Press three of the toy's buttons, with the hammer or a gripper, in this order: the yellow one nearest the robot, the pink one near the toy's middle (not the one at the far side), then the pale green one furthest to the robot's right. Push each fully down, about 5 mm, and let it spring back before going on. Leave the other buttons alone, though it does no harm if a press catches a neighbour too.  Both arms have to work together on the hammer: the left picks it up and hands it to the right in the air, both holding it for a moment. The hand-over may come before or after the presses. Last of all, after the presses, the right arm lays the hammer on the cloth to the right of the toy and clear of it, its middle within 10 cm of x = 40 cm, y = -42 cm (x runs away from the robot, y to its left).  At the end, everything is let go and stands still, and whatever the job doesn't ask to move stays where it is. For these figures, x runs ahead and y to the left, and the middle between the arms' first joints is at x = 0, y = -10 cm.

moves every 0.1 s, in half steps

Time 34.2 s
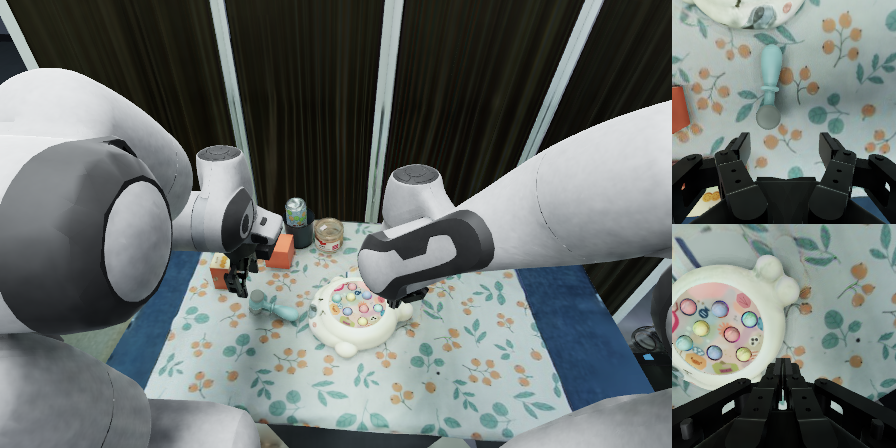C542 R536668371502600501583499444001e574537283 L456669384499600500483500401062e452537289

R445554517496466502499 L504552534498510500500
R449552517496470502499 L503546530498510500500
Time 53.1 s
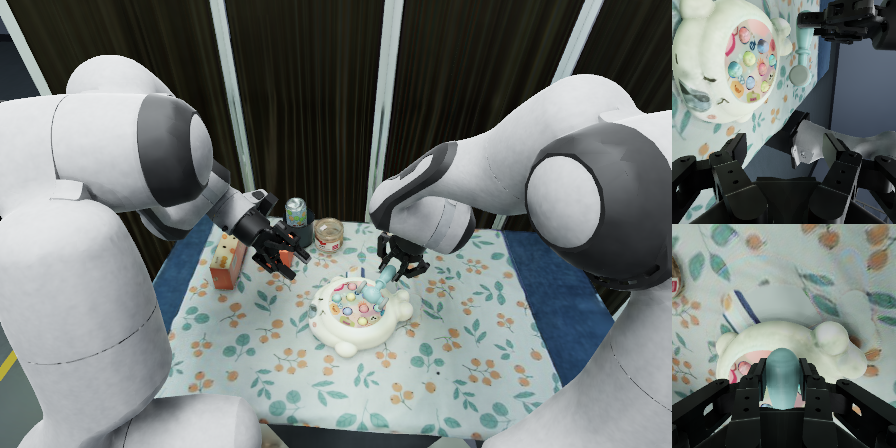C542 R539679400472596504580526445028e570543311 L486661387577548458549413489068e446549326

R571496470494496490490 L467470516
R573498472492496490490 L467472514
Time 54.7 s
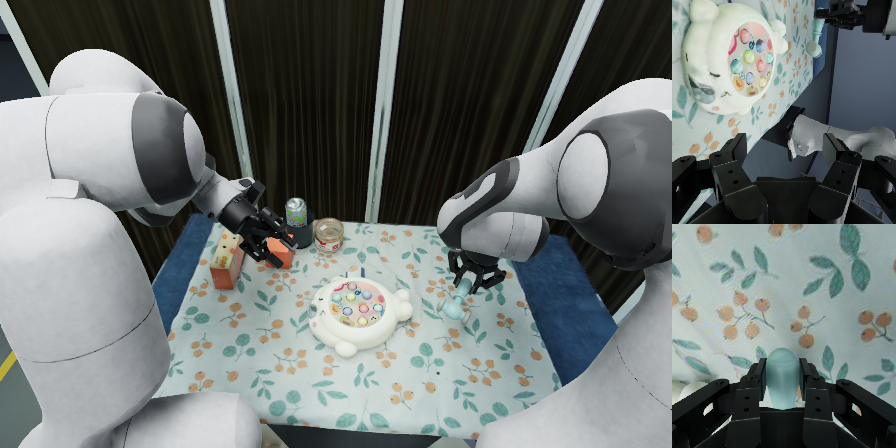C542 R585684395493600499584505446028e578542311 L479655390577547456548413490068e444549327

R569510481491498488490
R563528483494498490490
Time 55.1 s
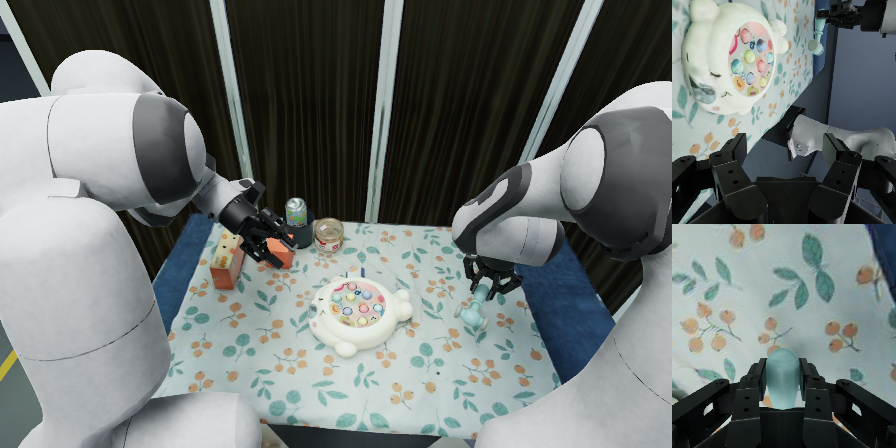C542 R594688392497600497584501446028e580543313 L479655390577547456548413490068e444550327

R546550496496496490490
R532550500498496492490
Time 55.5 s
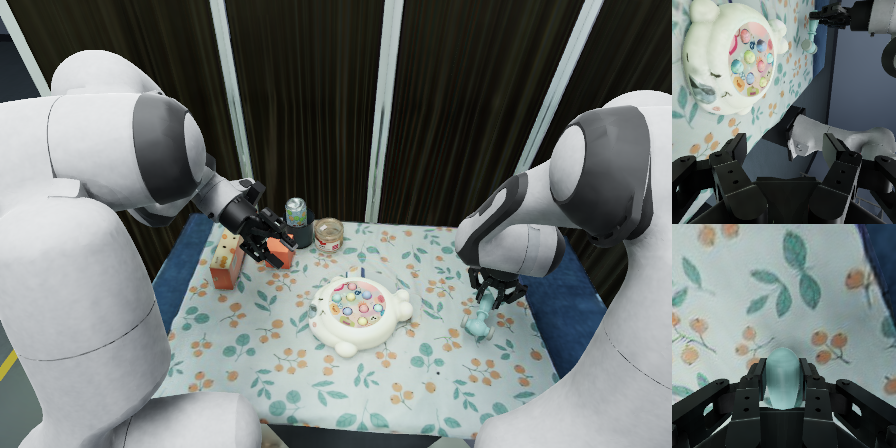C542 R598694391500600495584498447028e580546319 L479655391577547456548413490068e444550327

R510532507
R508526508
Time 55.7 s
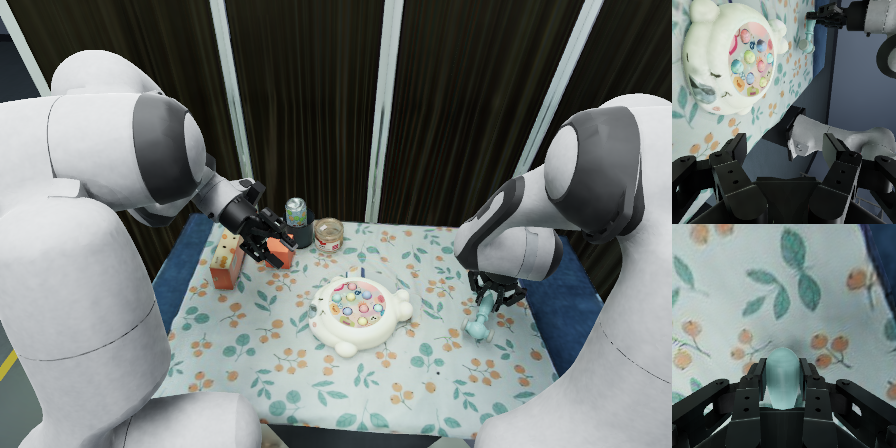C542 R599697391500600495585497447028e581547321 L479655391577547456548413490068e444550327

R506524510
R502522510
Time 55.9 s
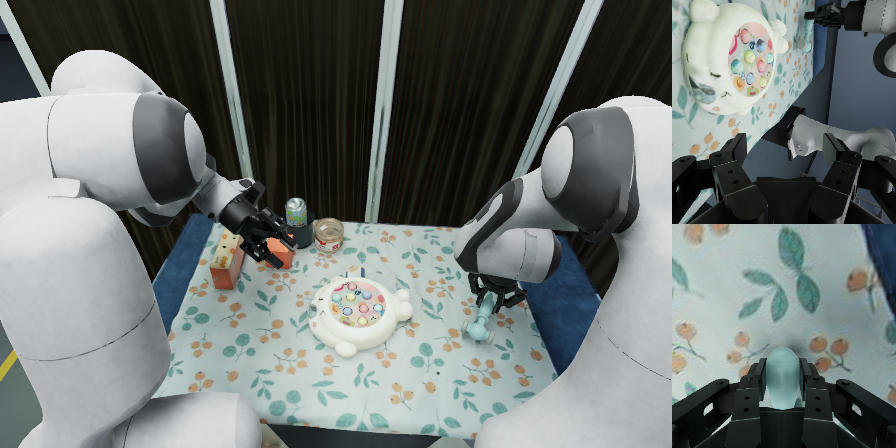C542 R600698391501600495585497447028e581548322 L479655390577547456548413490068e444550327

R500522510
R498520508
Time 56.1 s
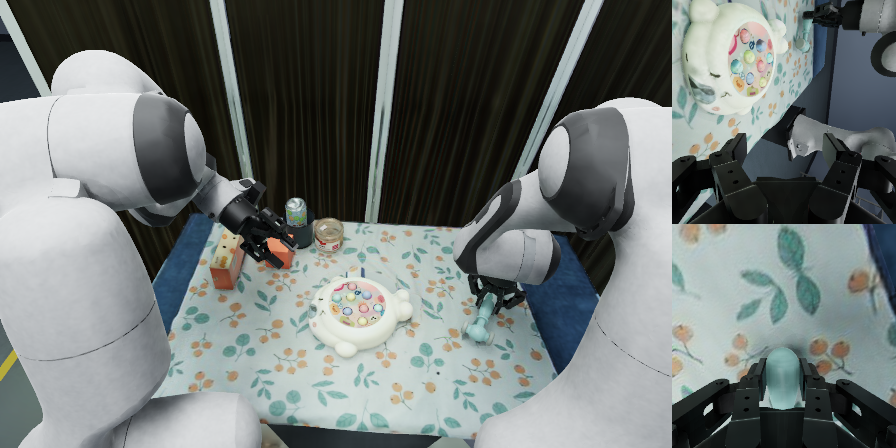C542 R600699391501600495585497447028e581548323 L479655390577547456548413490068e444550327

R498514508
R498510508
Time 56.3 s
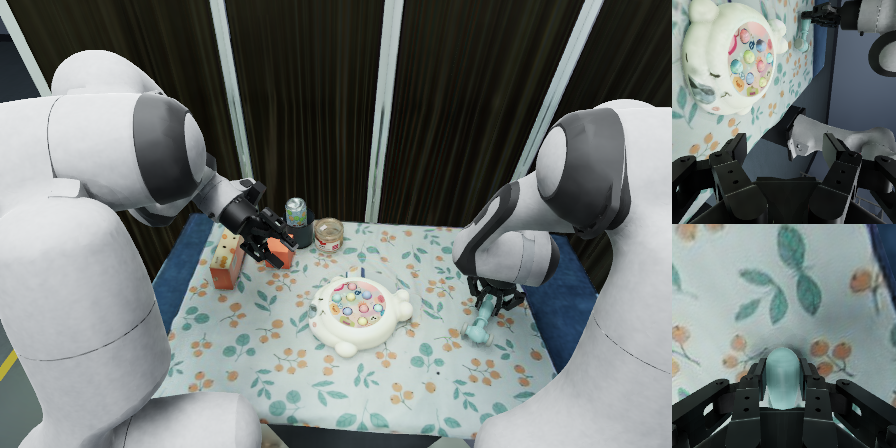C542 R600701391501600495585497447028e581549324 L479655390577547456548413490068e444550327

R498504510
R498502510
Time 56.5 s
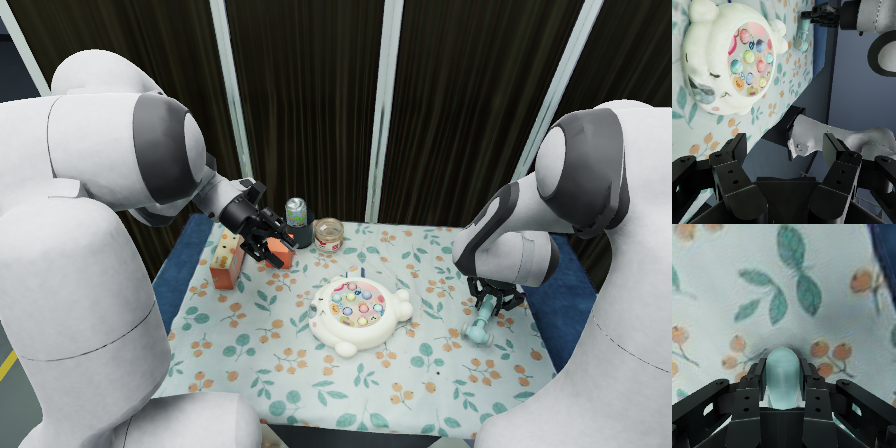C542 R600701391501600495585496447028e581549324 L479655390577547456548413490068e444550327

R498502510
R498502508
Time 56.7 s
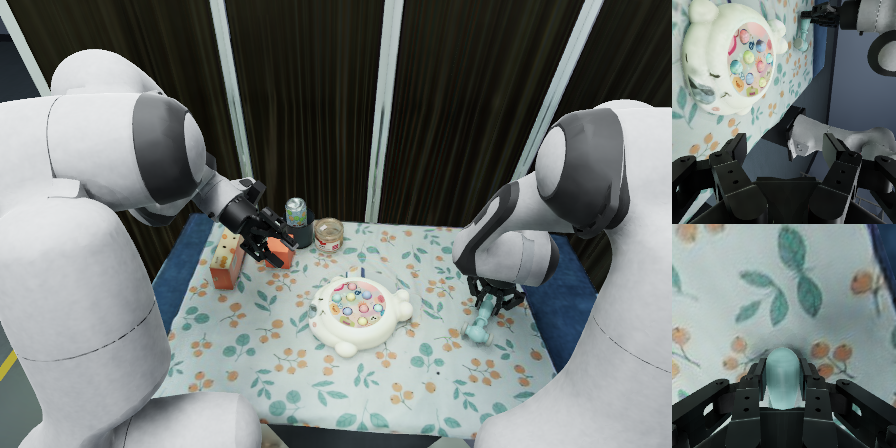C542 R600701391501600495585497447028e581549324 L479655391577547456548413490068e444549327

R498502506
R498502504
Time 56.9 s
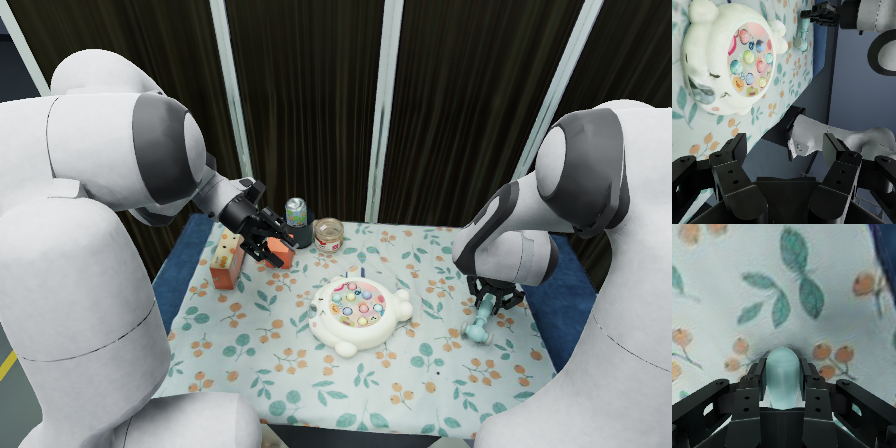C542 R600701392501600496585497447028e581549325 L479655391577547456548413490068e444549327

hold
hold
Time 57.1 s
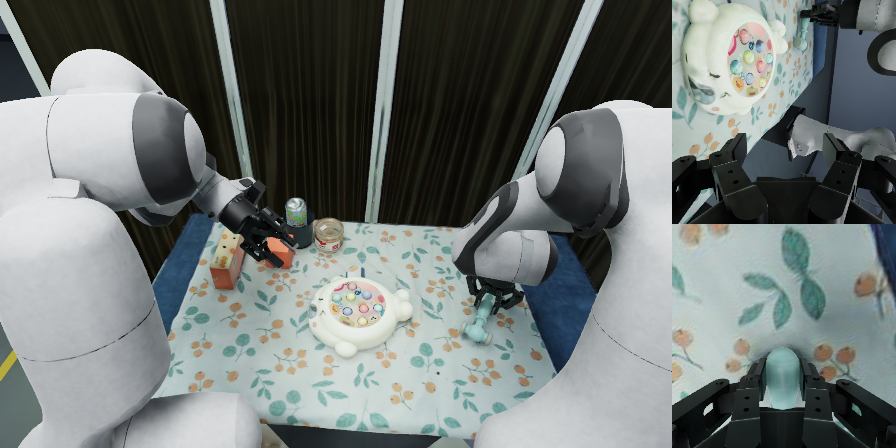C542 R600701392501600496585497447028e581549325 L479655391577547456548413490068e444549327

hold
hold
hold
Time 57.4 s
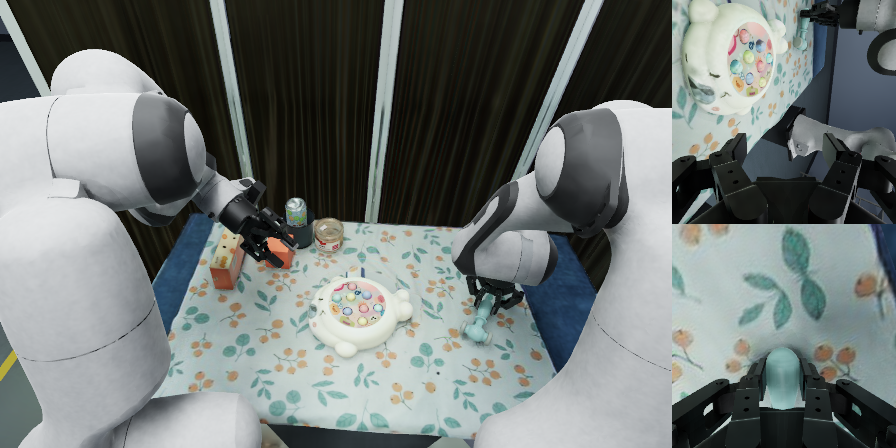C542 R600701392501600496585497447028e581550325 L479655390577547456548413490068e444549327

R500498500500500500532
R500496500500500500532
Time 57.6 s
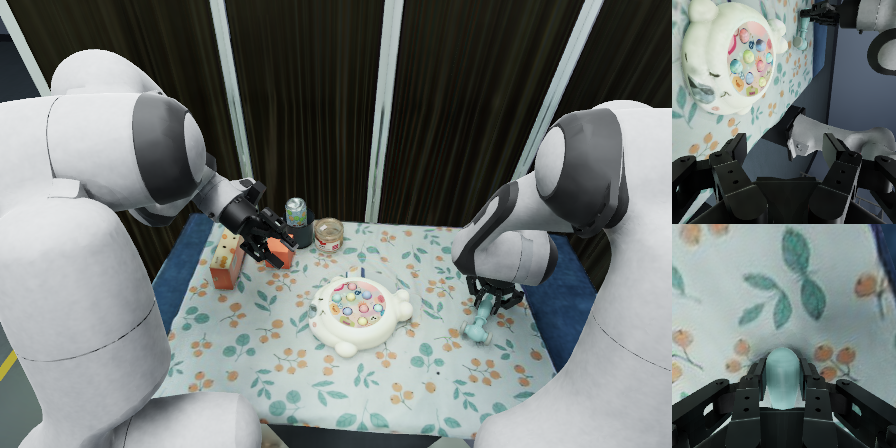C542 R600701392501600496585497447032e581550325 L479655390577547456548413490068e444549327

R500496500500500500532
R500494498500500500523
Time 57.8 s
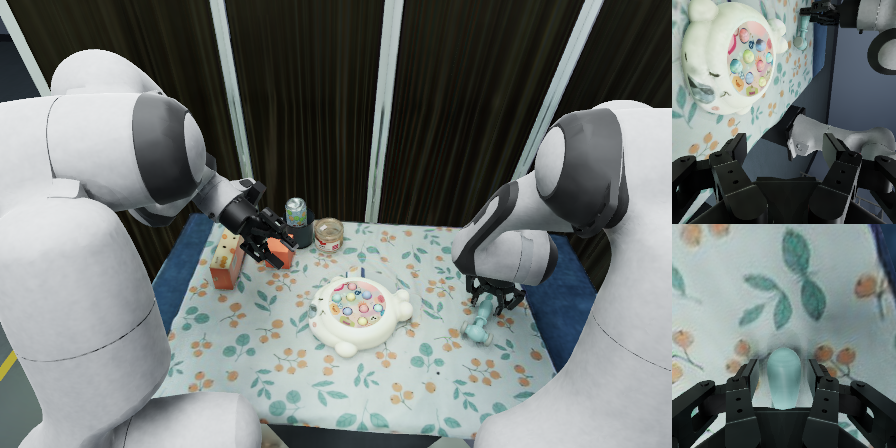C542 R600701392501600496585497447049e581550325 L479655390577547456548413490068e444549327

R500476498498500500515
R500456498498500500507
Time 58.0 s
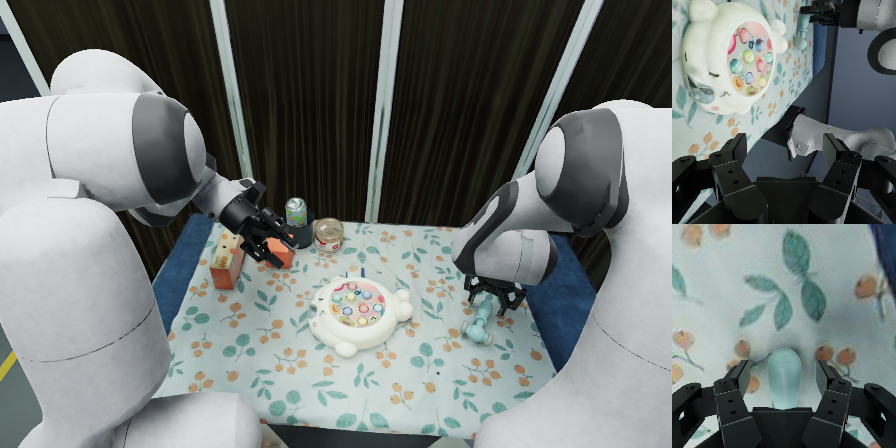C542 R600701393501600496585497447059e581549325 L479655390577547456548413490068e444549327

R500418496
R500384492
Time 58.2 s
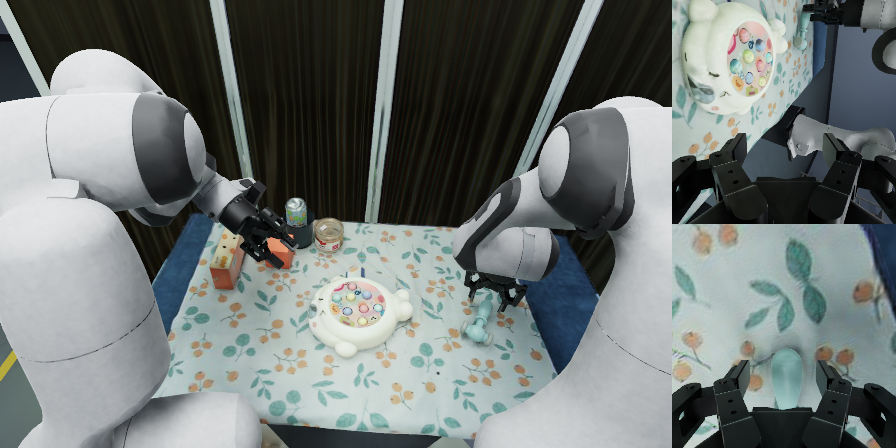C542 R600697394501600496585498448059e581548322 L479655390577547456548413490068e444549327

R499380488
R499386484
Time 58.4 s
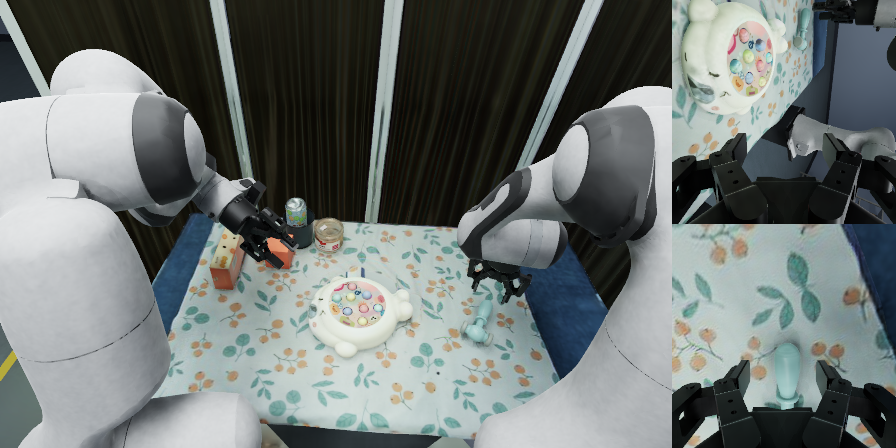C542 R600689395500600497586498448059e581545316 L479655390577547456548413490068e444549327

R499422478
R497456476
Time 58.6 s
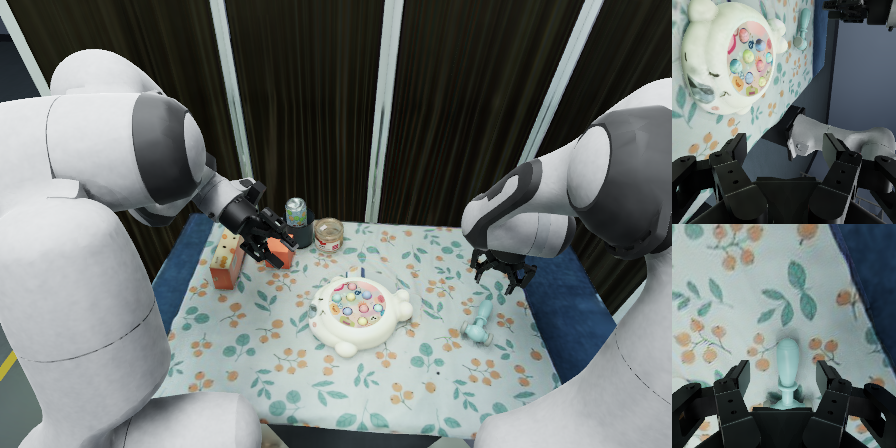C542 R600683395500600498586499448059e581543311 L479655390577547456548413490068e444549327

R499482474494502498500
R499496472494502498500
